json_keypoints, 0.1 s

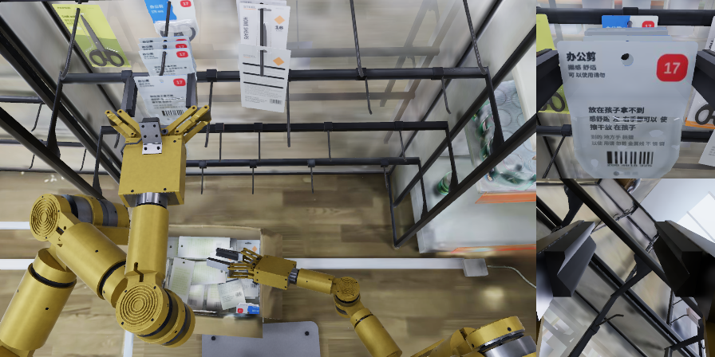R 326 101 597, 31 93 -22, -60 36 71, 43. L 494 109 1251, 98 0 -18, 0 -100 0, 83. Camera 68 -50 1909, 35 -1 -94, -5 -100 -1
{"right": {"points": [289.0, -10.4, 622.6, 344.9, 89.3, 574.2, 306.6, 112.4, 619.2]}, "left": {"points": [376.1, 108.2, 1273.1, 494.2, 57.0, 1251.1, 493.8, 160.3, 1251.1]}}

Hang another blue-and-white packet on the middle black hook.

{"right": {"points": [289.0, -10.4, 622.5, 345.3, 89.0, 573.7, 306.3, 112.6, 619.6]}, "left": {"points": [379.1, 111.4, 1275.8, 497.7, 67.4, 1255.0, 496.9, 157.5, 1255.3]}}
